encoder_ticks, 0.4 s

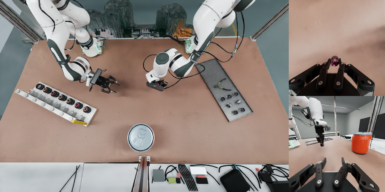R joints 16 18 0 -143 121 115 -161, 473 -200 151, 35 90 -24, 93 -37 -2, 62. L joints -21 25 -24 -114 15 134 -31, 437 117 115, -1 2 -100, -38 -92 -1, 36. Camera 818 25 943, -33 -2 -94, 0 100 -2
2227,2251,2051,416,3427,3352,214,62,1807,2336,1773,748,2215,3577,1697,36

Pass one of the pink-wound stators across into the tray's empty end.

2110,2129,1938,298,3288,3289,228,61,1961,2130,1756,446,2117,3707,1995,1
